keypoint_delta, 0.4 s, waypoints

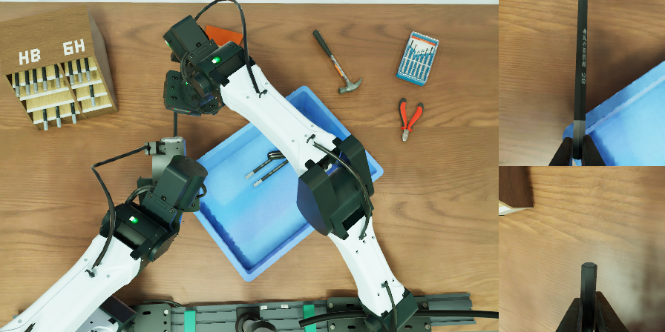R -118 764 382, -49 87 9, 87 49 4, 7. L -115 762 233, -4 77 63, 100 1 5, 6. Camera 885, 3 95 32, 100 -3 0

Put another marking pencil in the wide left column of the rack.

R499500500491494500509504500 L500500500494500500506500500
